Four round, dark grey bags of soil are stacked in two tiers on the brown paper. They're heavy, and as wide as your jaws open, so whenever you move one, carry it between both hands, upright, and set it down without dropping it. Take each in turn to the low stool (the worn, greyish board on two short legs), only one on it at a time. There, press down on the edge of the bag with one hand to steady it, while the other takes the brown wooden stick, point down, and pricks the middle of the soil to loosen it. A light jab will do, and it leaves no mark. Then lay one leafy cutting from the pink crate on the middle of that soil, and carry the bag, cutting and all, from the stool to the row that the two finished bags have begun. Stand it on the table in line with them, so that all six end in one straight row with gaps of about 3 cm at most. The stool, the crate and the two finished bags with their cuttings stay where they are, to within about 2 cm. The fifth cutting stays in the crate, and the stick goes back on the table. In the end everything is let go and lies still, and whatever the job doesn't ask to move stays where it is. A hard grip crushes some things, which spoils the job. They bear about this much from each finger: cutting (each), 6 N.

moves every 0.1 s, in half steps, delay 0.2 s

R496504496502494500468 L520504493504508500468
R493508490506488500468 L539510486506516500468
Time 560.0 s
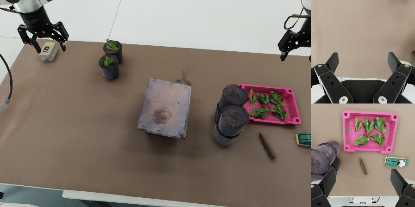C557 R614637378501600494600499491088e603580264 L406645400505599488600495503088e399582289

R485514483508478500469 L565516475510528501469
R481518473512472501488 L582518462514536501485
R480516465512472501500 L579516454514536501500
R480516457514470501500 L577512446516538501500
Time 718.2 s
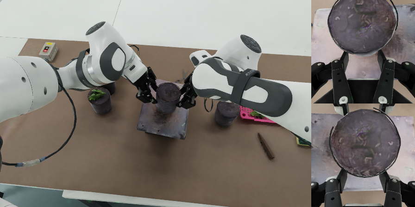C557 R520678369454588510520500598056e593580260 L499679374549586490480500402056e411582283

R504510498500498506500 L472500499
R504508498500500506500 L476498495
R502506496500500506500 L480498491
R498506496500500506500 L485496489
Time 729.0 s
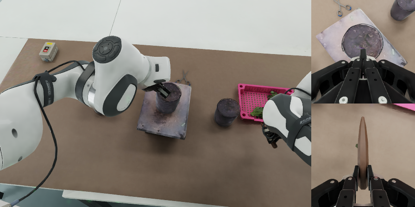C557 R604690332500600493599501510017e582581227 L506659368538587532565500424000e407579259

R461416522474522503490
R457420526474522505490
R456426530474522507490
R450430533472522508490
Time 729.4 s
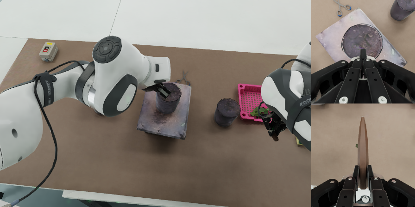C557 R599676333501598480600498497017e582581231 L506659368538587532565500424000e407579259

R442430535472522508490
R442438535474520509490
R434444539473520511490
R426446538471520512490
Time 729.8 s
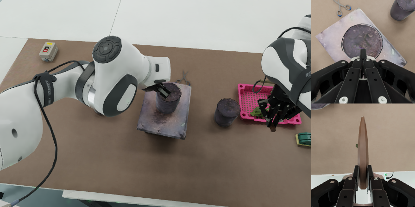C557 R593665335497594467599498484017e587579241 L506659368538587532565500424000e407579259

R428454536473518513490
R418458542473520515490
R410464543473522517490
R404466541475520519490
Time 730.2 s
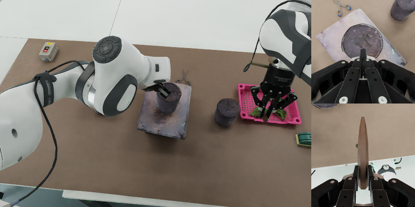C557 R584656340490588454596496471017e595579255 L506659368538587532565500424000e407579259

R394468542475520523490 L498506500
R386470542475522525490 L498512502
R384472540475522525490 L498518502
R382470540475522525490 L498522502
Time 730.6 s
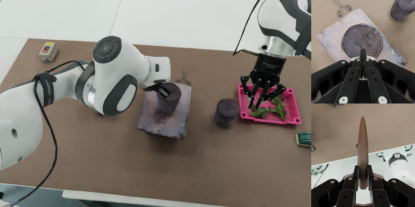C557 R573652345479582446591496459017e602582267 L506659368538587532565500424000e407579259

R380470540473520525490 L498526502
R382468538475520525490 L498526502
R382466538475520527490e512542575 L498526502
R382466538475520527490 L496524500
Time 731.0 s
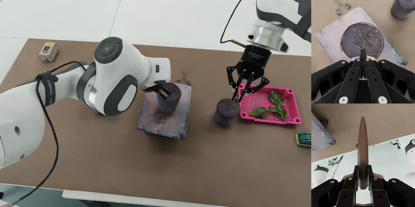C557 R560649351467573440585497448017e607586278 L506662368537588531565499424000e407579260

R386466536475520527490 L494524498
R386466536477522527490 L494520498
R386466538477522527490 L494518498
R388468540479522527490 L494518498
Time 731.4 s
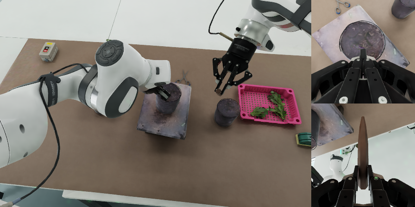C557 R546645356453562437579497439017e609592287 L506664368537588530565499424000e408579261

R386468542481524527490 L494516498
R384468542480524529490 L492518498
R384468540481524527490 L492518498
R384466540480524529490 L492518498
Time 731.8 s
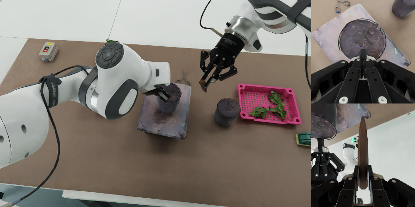C557 R535642361442552437572497431017e609595292 L506666368537588531565499424000e408579262

R382466540482524529490 L492520496
R386466538482524529490 L490524495
R394482534485522527490 L490522495
R404500529487520525490 L490522495
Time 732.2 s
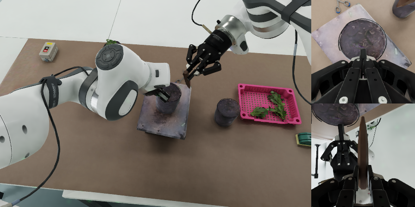C557 R520638367428538442562498422017e608599296 L506666368538587531565499424000e408579262

R427526518489514519490 L490522495
R446542507491510516490 L490522495
R460536500495506512490 L490522495
R468532498499504512490 L490522493
